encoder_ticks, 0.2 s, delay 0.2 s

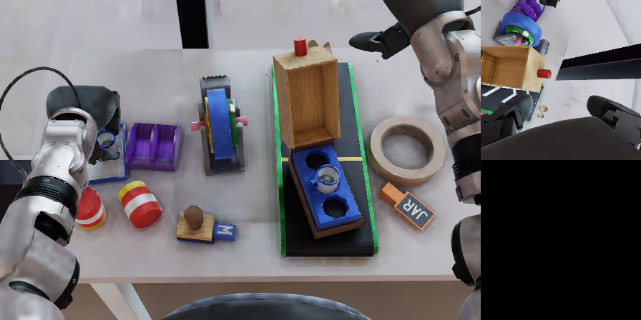R joints -58 -35 20 36 -23 -11 3, 452 -104 252, 41 58 -70, 66 34 67, 61, tips -14 41 129, -17 112 126, -47 34 57. L joints -49 32 -36 57 40 5 -6, 402 212 29, -3 -25 -97, 99 -11 0, 28, tips 25 60 120, 29 96 126, 51 33 44. Camera -14 10 694, 51 1 -86, 3 -100 0
1390,1646,2277,2463,1784,1927,2079,61,-14,41,129,-17,112,126,-47,34,57,1496,2416,1644,2695,2501,2102,1976,28,25,60,120,29,96,126,51,33,44

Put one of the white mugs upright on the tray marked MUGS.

1390,1646,2277,2463,1784,1927,2079,58,-14,40,129,-17,112,126,-47,34,57,1497,2418,1643,2699,2501,2096,1975,48,26,57,120,29,98,126,51,33,44
